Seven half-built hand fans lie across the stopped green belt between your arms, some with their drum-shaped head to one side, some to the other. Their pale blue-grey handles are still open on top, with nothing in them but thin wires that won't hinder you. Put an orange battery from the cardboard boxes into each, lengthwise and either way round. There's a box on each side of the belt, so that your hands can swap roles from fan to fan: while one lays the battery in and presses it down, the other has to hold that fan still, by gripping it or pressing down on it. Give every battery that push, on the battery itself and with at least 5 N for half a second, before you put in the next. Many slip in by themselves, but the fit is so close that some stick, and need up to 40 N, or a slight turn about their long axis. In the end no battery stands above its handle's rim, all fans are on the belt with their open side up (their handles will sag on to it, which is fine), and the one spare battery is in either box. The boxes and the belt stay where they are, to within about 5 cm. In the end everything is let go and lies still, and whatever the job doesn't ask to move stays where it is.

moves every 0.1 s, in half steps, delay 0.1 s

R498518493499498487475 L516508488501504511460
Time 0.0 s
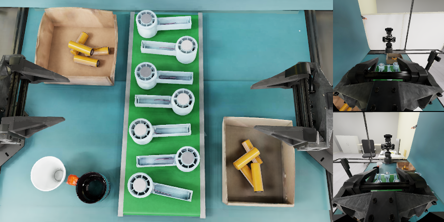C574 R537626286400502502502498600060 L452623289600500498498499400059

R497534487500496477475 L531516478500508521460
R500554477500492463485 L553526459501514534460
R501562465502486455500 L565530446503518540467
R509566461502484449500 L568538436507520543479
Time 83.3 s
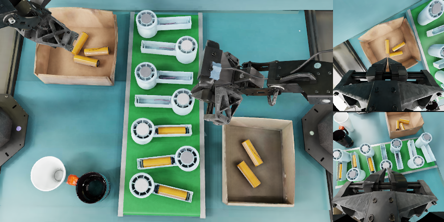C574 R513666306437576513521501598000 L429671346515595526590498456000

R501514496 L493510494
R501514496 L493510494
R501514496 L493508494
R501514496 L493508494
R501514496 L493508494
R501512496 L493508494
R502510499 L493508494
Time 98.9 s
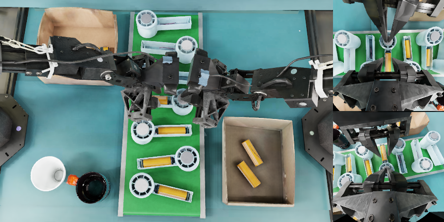C574 R507675306434574513521501598000 L491678308543590498497499400027

R511520499 L490454499502500501489
R511520499 L496466499500498500489
R511520499 L501482502500498500489
R511520499 L504490501501500498492
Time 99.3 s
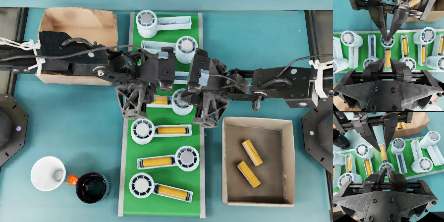C574 R507675306434574513521501598000 L489673307543590498497499400012

R511518499 L504512501501500498494
R511520499 L506530500501500498495
R511520499 L500540500
R511520499 L492546500
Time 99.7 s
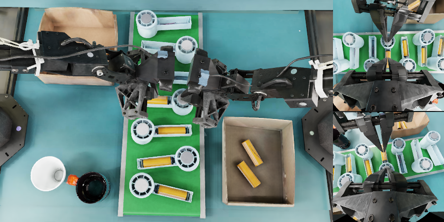C574 R507675306434574513521501598000 L490674308546589498497500400000

R511520499 L490548499
R511520499 L488548499
R511520499 L487548501
R511518499 L488546499
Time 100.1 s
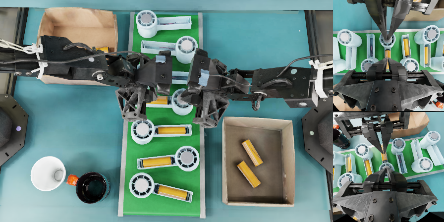C574 R507675306434574513521501598000 L489678307546589498497500400000

R511520499500500494500 L484550500498498506500
R511520499500500494500 L480556498498500508500
R513520499500500494500 L478564498499500510500
R513520499498500493500 L480560497498500508500
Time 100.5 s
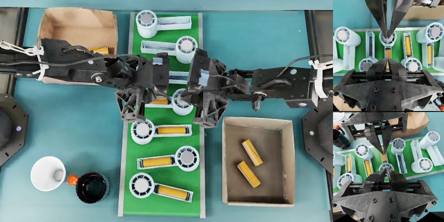C574 R507675307434574514521501598000 L488682308546589499497500400000

R513520499498500493500 L486546498498500506500
R515522500498500491500 L486542498497500510500
R516524500498500491500 L487536496497500510500
R516524500498500491500 L487536496497498510500
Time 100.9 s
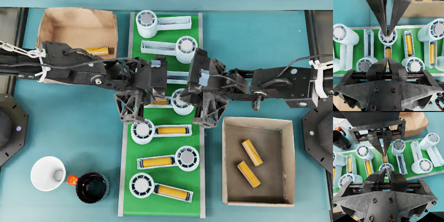C574 R506674306433573513521501598000 L488683308548588499497500400000

R516524500498500491500 L486536498499498510500
R515522500498500491500 L486536498499500510500
R515524500498502491500 L487536496499500510500
R516524500498502491500 L487536496497500510500
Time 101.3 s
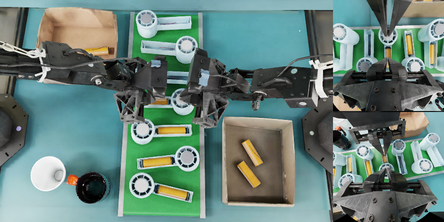C574 R506674306433573513521501598000 L488683308548588499497500400000

R516524500498500491500 L487536496497500510500
R515524500498500491500 L487536496497500510500
R515524500498500491500 L487536496497500510500
R514524502498500491500 L487536496499500510500
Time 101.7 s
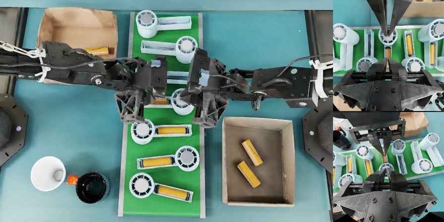C574 R506674306433573513521501598000 L488683308548588499498500400000

R516524500498500491500 L487536496499500510500
R515524500498500491500 L487536496499500510500
R516524500498502491500 L487536496497500510500
R515524500498500491500 L487536496497500510500
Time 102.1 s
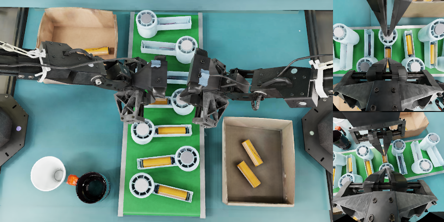C574 R506674306433573513521501598000 L488683308548588499498500400000

R515524500498500491500 L487536496497500510500
R515524500498500491500 L487536496499502510500
R516524500498502491500 L486536498499500510500
R516524500498502491500 L487536496499500510500
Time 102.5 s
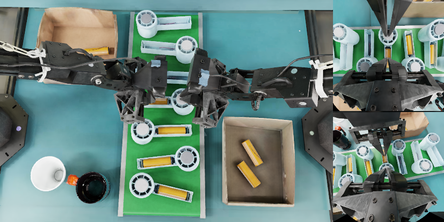C574 R506674306433573513521501598000 L488683308548588499498500400000

R515524500498500491500 L487536496497500510500
R515524500498500491500 L485536496497500510500
R515524500498500491500 L485536496497500510500
R515524500498500491500 L487536496499500510500
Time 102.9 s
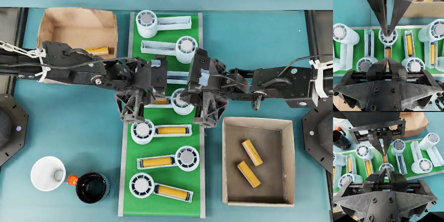C574 R506674306433573513521501598000 L488683308548588499498500400000

R515524500498500491500 L487536496499500510500
R522492496496500478500 L485516496499500510500
R527462493493500465500 L483496495497500510500
R549446474491520458500 L484462498498496501500
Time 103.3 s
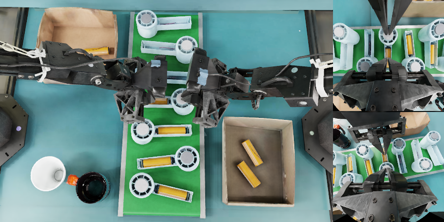C574 R509674306442581511521502598000 L487683308545589499498500400000

R560436455490540460500 L491430502498490491500
R576452436490548460500 L493410509500484484500
R586470431489550459500 L490410512501482482500
R592482430484552462500 L480432536501476482500
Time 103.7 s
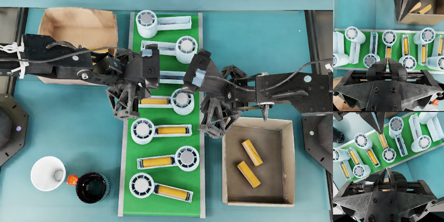C574 R522667295469594516549502587000 L486668308553585502505499400000

R595486427479554463500 L470458554502472484500
R599486420478552469500 L465480573502466484500
R605488415476552475500 L464492575504466485500
R613490407485550486500 L474516557503474488500
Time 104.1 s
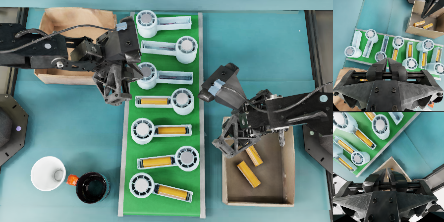C574 R541665279493599508579500562000 L480661321561577516526499404000

R624496404494548492500 L483538537504482493500
R604520419499528496500 L491546516501490496500
R581544440501512496500 L496546505
R545552473 L498540501
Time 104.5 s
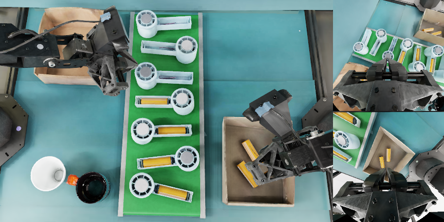C574 R556667266496600507588500547000 L478664324564574521532499405000

R523548492 L498532501
R510532503 L498526501498500506500
R507520506 L498526501498500506500
R507512506 L498524501498500506500
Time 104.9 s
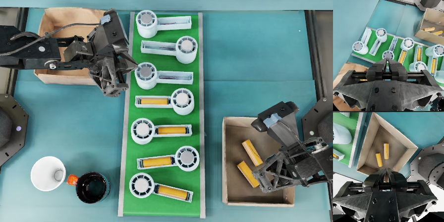C574 R558672264496600506588501547000 L478664324564574521532499405000

R507508506 L498524499498500506500
R507508506 L498524499498500506500
R507508506 L498524499498500506500
R507508506 L498524499498500506500
R505506505 L498524499498500506500
R505506505 L498524499498500506500
R505506505 L498518499
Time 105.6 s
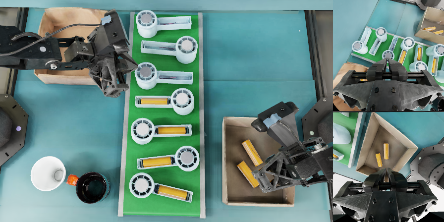C574 R558672264496600506588501547000 L478666324563575521532499405000

R505506505 L500510500
R505506505 L500504500
R505506505
R505506505
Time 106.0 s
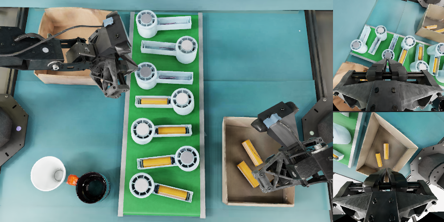C574 R558673264496600507588500547000 L478667324562576520532499405000

R505506505
R505506504
R503504503
R501504502
R501502502
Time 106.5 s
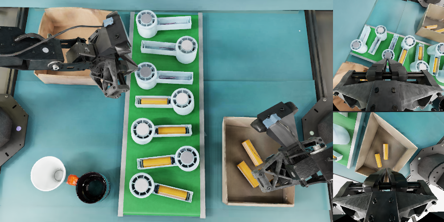C574 R559673265497600507588499547000 L478667324562576520532499405000

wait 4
R489512518508502502538
R476524535513502506538
R457538558521502512528
R445550576529502516509
R453562564525500515500
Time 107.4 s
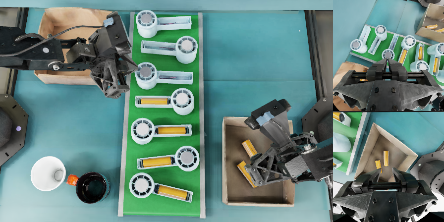C574 R553679273492598519588498547037 L478667324562576520532499405000

R469572545518496511500
R485562523509496507500
R493552510
R499538502
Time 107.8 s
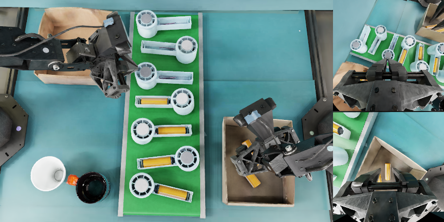C574 R549691278487596527588498548037 L478667324562576520532499405000

R504530495498502499500
R503516497
R503508497
hold
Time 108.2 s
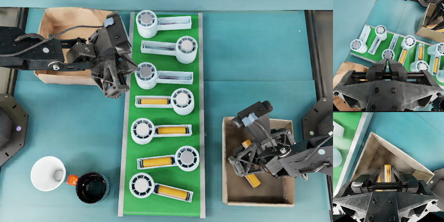C574 R549694278488596526588498547037 L478667324562576520532499405000

hold
hold
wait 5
R500500500500500500462
R498498499500500500462
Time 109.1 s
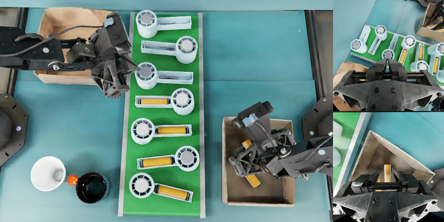C574 R550694277488596526588498547024 L478667324562576520532499405000

R498498499500500500476
R498498499500500500479
R498500499498500499479
R498498499500500500479
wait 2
R498472499
R498444499
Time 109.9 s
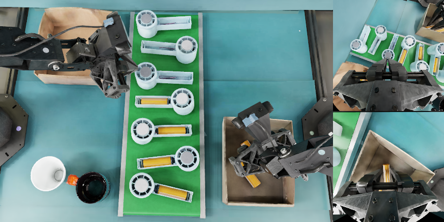C574 R551693278489596526588497547021 L478667324562576520532499405000

R492402500499486504490
R488374499501470504490
R469366521502458507490 L507504504
R451368542504450509490 L515508506
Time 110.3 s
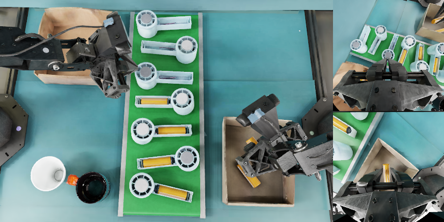C574 R550676278485596525579497562021 L478668324562576520532499405000

R420404577505452512490 L522514510
R402436599504456514490 L529514514501498496500
R388464612504456514490 L527518514
R382476617503454513490 L520520512
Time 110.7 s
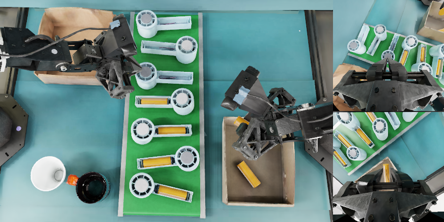C574 R534664294473594518551498586021 L481672325562576520533499405000

R384480619502452515490 L512520508
R384480623501450517490 L507516506
R384478625500446516490 L503516505
R384478625497444518490 L497520503
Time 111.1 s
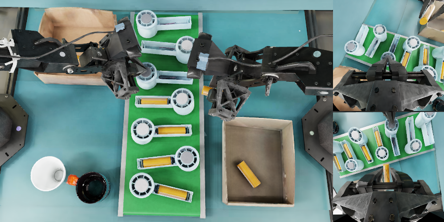C574 R518664311464593508520499598021 L483674326563575521532499405000

R413500596498466514490 L495520503
R440520564497490512490 L495518503
R462524523500498508490 L493516502
R473518501500498508490 L491516502
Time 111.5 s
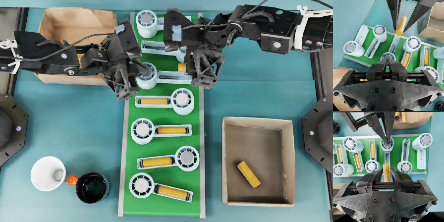C574 R508669323460592500505502600021 L483675326565573521532499405000

R481500501502498509490 L491518502
R488496499500498506490 L491516502
R492492500 L491516502
R494492500 L491516502
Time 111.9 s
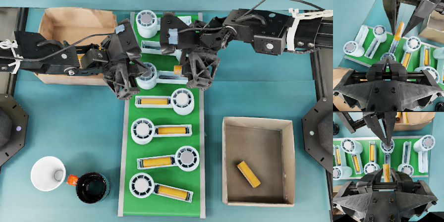C574 R506670323459591500504502600021 L483675326565573521532499405000

R494492500 L491516502
R494492500 L491516502
R493490502 L491516502
R493490502 L491516502
R493490502 L491516502
R493490502 L491516502
R493490502 L491516502
R493490502 L491516502
R495492503 L491516502
R497492503 L491516502
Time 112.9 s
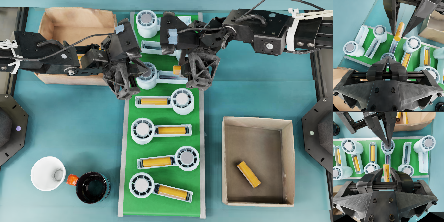C574 R506670323458591499504502600021 L483675326565573521532499405000

R497492503 L491516502
R498492501 L491516502
R497492503 L491516502
R497494503 L491516502
R497494503 L491516502
R497492503 L491516502
R497492503 L491516502
R497492503 L491516502
R498494501 L491516502
R497494503 L491516502
R498494501 L491516502
R489498503502502501490 L492516500
R478500506501504502490 L491516502
R463508506501508502490 L491516502
R454514508501510502490 L492516500
R463520506501508502490 L491516502
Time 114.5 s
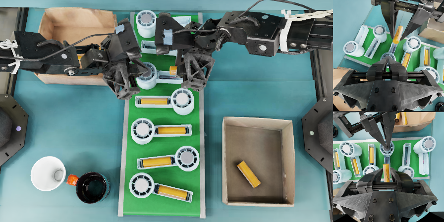C574 R501673323458591501508502600021 L483675326565573521533499405000

R476524506 L492516500
R488522507 L492516500
R492518506 L492516500
R495512503 L491516502
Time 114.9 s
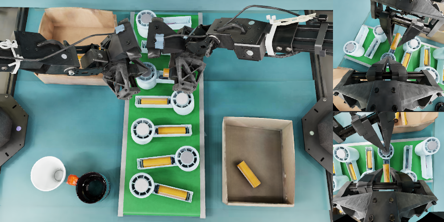C574 R499677324457590502509502600021 L483675326565573521533499405000

R500514500 L492516500
R500508500 L492516500
R500504500 L492516500
L492516500
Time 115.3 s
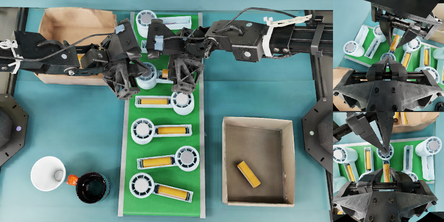C574 R499678324457590502510502600021 L483675326565573521533499405000

L492516500
L492516500
L492516500
L492516500
L492516500
R500500500502500501514 L492516500
R502502501500500500508 L492516500
R502500501500500500506 L492516500
L492516500
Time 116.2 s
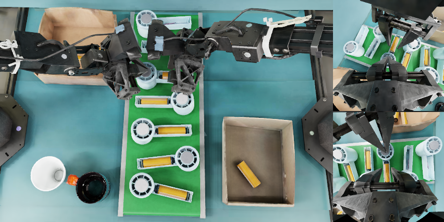C574 R499679324457590503509502600029 L483675326565573521533499405000

L492516500
L490516499
L492516500
L492516500
L492516500
L492516500
R502498501500500500471 L492516500
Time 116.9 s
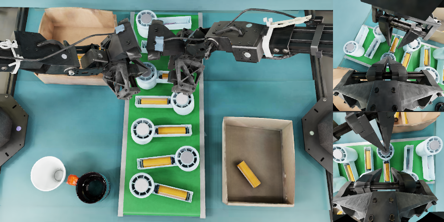C574 R499679324457590502509502600029 L483675326565573521533499405000

R503498503500502500471 L490516499
R501502502500500500484 L490516499
R501504502 L492516500
R503516503 L492516500
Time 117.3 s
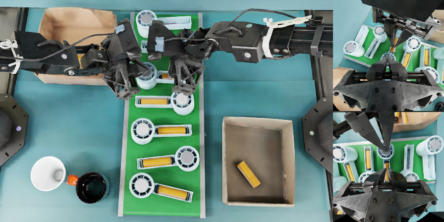C574 R499679324458591502509502600000 L483675326565573521533499405000

R507524504 L490516499
R512528503 L490516499
R514534502 L492516500
R516536502 L490516499
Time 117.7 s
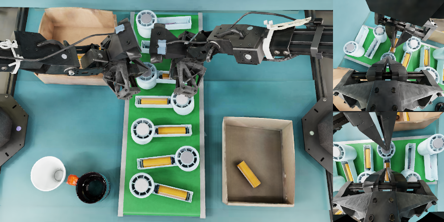C574 R500681323456590503509501600000 L484675326565573522533499405000

R520542502 L490518499498500506500
R518540501 L488520499498500508500
R517534499498502493500 L486522498498500508500
R516534500498502493500 L486520498498500508500
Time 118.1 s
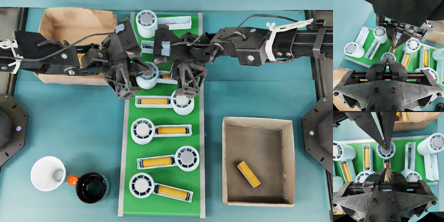C574 R500682324454589504509501600000 L484674326566572522532499405000

R515534500498502493500 L486520498498500508500
R515534500498502491500 L485520500498500508500
R515532500498502491500 L485522500498500508500
R515532500496502491500 L487520501498498508500
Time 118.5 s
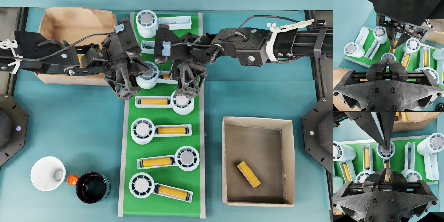C574 R500682324453588504509500600000 L484674326566572522532499405000

R516532500496500491500 L486520498498498508500
R515532500496500491500 L486520498498500508500
R515532500496500491500 L486520498498500508500
R515532500498502491500 L486520498498500508500
